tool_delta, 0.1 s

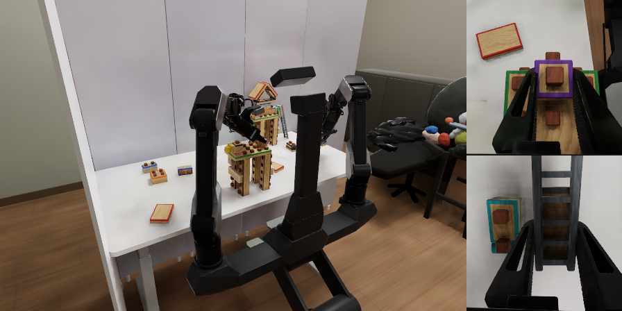R 446 539 1371, -18 93 31, 87 1 49, 31. L 111 406 1056, 72 60 36, 44 1 -90, 31. Camera 613, 0 41 91, 100 0 0

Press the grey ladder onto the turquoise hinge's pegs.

R498493492499502500469 L500500500500500500469
